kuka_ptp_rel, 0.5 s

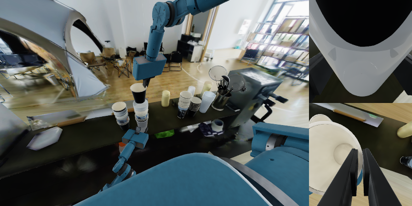R joints 52 91 109 73 -14 50 10, 509 -169 376, 34 9 -94, 20 -98 -2, 5. L joints -88 -109 151 -85 49 33 -40, 498 -124 36, 74 -63 -25, -65 -76 1, 63. Torso joints 418. Base. Head -23 40. Camera 54 -24 645, 70 -31 -64, -39 -92 1

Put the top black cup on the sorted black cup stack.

R: PTP_REL {A1 0.44, A2 -0.64, A3 0.22, A4 -0.71, A5 0.10, A6 1.47, A7 -0.57}
R: GRIP(2.6)
L: GRIP(59.8)
